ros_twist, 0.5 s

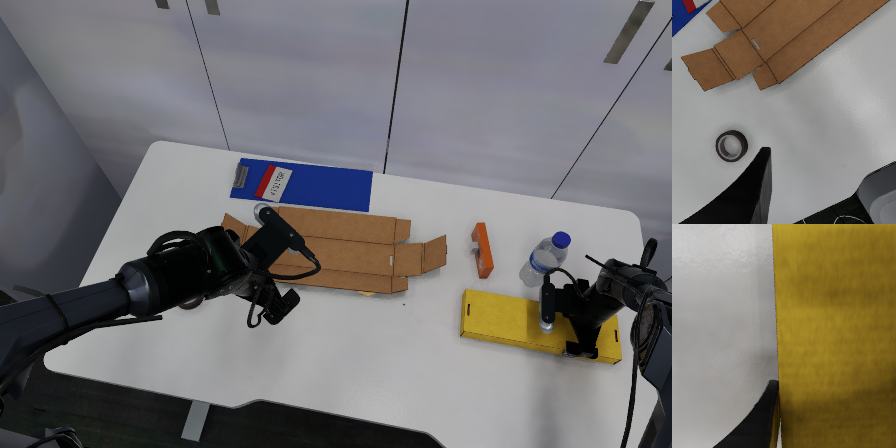R 419 -401 33, 0 -1 -100, 100 0 0, 91. L 304 161 274, 34 0 -94, -50 -85 -18, 99. Camera 17 -16 958, 51 10 -85, 19 -98 0

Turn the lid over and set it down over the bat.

right_twist: {linear: {x: -0.003, y: 0.000, z: -0.010}, angular: {x: 0.00, y: 0.01, z: 0.01}}
right_gripper: {position: 0.100}
left_twist: {linear: {x: 0.052, y: 0.006, z: -0.090}, angular: {x: 0.51, y: -0.09, z: -0.46}}
left_gripper: {position: 0.099}
